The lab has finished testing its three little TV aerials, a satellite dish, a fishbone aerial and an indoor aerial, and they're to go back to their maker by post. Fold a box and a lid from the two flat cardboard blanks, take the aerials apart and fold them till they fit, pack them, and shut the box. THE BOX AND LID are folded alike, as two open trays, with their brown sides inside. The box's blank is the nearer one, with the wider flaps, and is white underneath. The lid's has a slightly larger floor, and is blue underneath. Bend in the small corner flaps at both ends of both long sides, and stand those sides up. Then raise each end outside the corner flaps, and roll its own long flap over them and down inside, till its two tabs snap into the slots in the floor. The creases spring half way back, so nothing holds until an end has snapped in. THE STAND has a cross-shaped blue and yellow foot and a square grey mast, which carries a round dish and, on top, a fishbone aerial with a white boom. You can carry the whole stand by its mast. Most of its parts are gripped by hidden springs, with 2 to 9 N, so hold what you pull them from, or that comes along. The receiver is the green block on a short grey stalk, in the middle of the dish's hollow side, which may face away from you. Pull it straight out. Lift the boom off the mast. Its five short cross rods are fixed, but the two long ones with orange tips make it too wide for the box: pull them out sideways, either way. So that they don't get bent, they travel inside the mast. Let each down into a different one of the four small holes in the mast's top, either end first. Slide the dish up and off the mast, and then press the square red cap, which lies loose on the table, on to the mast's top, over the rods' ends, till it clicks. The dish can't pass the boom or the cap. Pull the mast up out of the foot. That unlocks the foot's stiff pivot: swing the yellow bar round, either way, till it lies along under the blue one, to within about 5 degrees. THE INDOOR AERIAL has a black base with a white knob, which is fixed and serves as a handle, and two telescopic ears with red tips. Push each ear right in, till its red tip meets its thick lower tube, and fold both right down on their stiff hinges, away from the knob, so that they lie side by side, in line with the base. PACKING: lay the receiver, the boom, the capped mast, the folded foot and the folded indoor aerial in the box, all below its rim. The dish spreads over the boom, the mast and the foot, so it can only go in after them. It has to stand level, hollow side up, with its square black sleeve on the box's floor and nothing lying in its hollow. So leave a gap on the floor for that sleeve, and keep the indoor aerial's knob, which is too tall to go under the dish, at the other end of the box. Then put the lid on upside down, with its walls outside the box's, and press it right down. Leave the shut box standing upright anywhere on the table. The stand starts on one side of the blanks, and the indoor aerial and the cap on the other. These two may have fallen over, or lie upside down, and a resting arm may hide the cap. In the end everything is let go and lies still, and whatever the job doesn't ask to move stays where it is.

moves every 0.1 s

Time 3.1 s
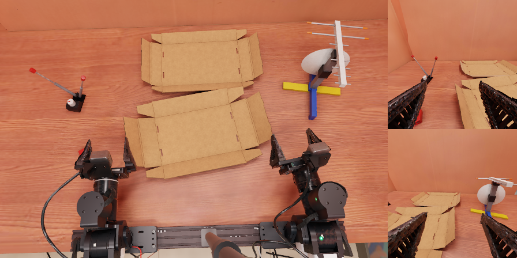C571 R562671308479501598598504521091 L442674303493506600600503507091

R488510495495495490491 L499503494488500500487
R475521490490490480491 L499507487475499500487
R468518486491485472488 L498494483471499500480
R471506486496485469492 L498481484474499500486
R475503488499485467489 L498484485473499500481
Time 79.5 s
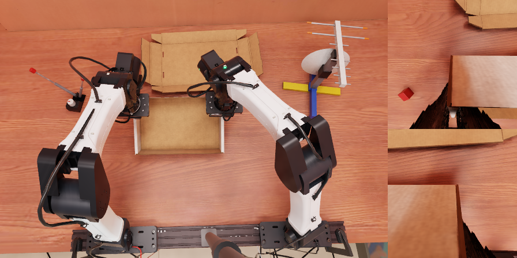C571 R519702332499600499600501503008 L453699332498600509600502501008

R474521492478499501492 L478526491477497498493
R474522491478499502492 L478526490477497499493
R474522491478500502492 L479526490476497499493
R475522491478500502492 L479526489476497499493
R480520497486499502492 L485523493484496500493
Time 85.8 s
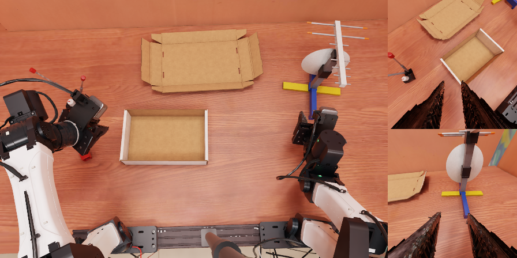C571 R589695331515535592599499485045 L439669312538581545576500435029

R543529521509496499505 L514492497504504494500
R527531524505495501500 L513492497504504495500
R515526528503495502500 L514492497503504495500
R506505526505496501500 L513492497504504495500
R506493517506498500500 L513492497504504495500
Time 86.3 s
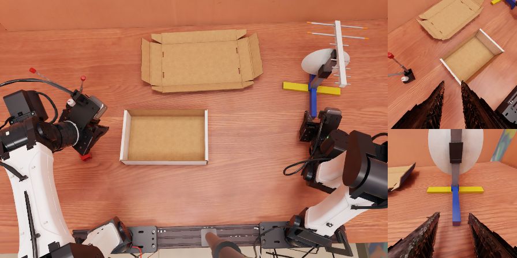C571 R597710338511535593599501488049 L439670312538581545576500435029

R505485511506499500500 L513492497504504495500
R505485510506499500500 L513491497504504495500
R506485510506500500500 L513491497504504495500
R506486509505500500500 L512492498503504496500
R506486509505500500500 L511493498503504496500
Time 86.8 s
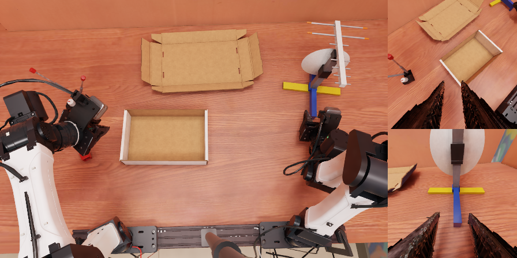C571 R597710338510534594599501489049 L440669312539580545576499435029

R506486509505500500500 L511493498503503496500
R506486509505500500500 L511493497503503496500
R507486509505501500500 L510493497502503496500
R507486509505501500500 L510493498502503496500
R507486509505501500500 L510493498503503496500
R507486509505501500500 L510493498503503496500
R507486509505501500500 L510493498502503496500
R506488507505500500500 L510494498502503496500
R503491504503500500500 L510493498502503496500
R501493502 L510493498502503496500
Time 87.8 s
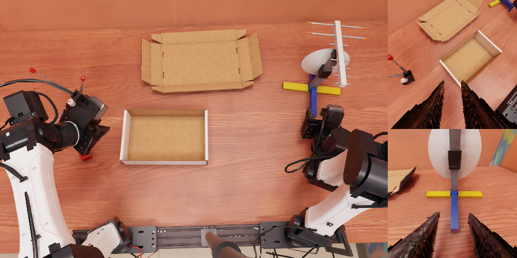C571 R598708340511531594599500488049 L440669312540580545576499435029

R500493502 L510494498502503496500
R500493502 L510493498502503496500
R500493502 L510493498502503496500
R500493502 L510494498502503496500
R500493502 L510494498502503496500
R500493502 L510494498502503496500
R500493502 L510493498502503496500
R500494502 L510493498502503496500
R500496502 L509494498502503497500
L508494498502503498500
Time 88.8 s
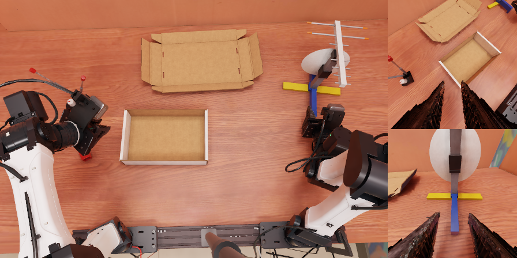C571 R598707340511530595599500489049 L440669312541579545575499434029

L508495497502503498500
L507495497502502498500
L508495497502502498500
R503499514 L508495497501502498500
R505499529 L507496497501502498500
R507498540 L507496498501502497500
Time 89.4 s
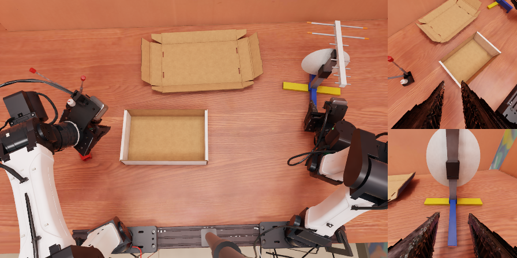C571 R601704347511528595599500489049 L440668312541579546575500434029

R506504539 L507496498501502497500
R501511525 L507496498501502498500
R501512521 L507496498501502498500
R501514521497502501500 L507496498501502498500
R501514522497502501500 L507496498501502498500
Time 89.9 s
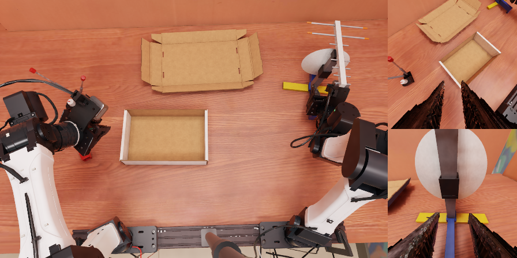C571 R603703359511527596599500489049 L440668312541579546575499434029

R499514515497501501500 L507496498501502498500
R499514512497501500500 L507496498501502498500
R499515511497501500500 L506497498
R498515511497501500500 L504497498
R498515509497501501500 L503498499
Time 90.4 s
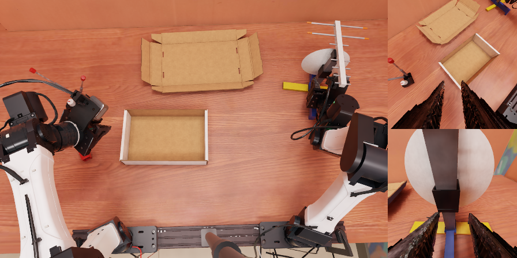C571 R604703364511526596599500488049 L441668312542578547575500434029

R497515509497501501500 L503499499
R497516509496501501500 L502499499
R497516509496501500500 L502499499
R497515507497501500500 L502499499
R497515504497501500500 L502499499
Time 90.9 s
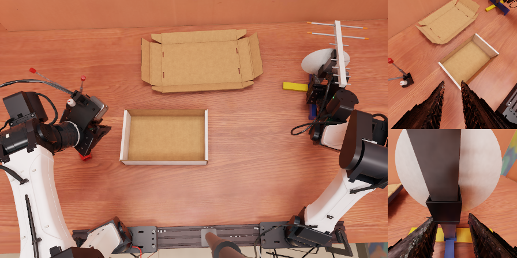C571 R604703368511527596599501488049 L441668312542578546575499434029

R497516501497500500500 L502499499
R496515500497500500500
R496515500497500501500
R496514500497500500500
R496514500497500500500
R496514500497500500500
R496514500497500500500
R496514500497500500500
